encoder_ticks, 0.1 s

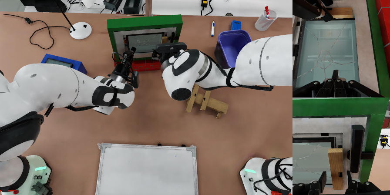R joints 44 22 3 -118 -115 140 140, 560 -80 205, 90 11 -41, 12 -99 0, 44. L joints -71 34 23 -124 146 115 -87, 559 68 185, 93 -37 1, 2 0 -100, 0. Camera 0 2 927, 38 0 -93, 1 -100 1
2547,2301,2081,710,738,3646,3636,44,1238,2439,2304,638,3708,3351,1063,0

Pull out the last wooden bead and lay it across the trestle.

2547,2301,2081,710,738,3646,3636,5,1239,2440,2304,639,3705,3352,1064,0
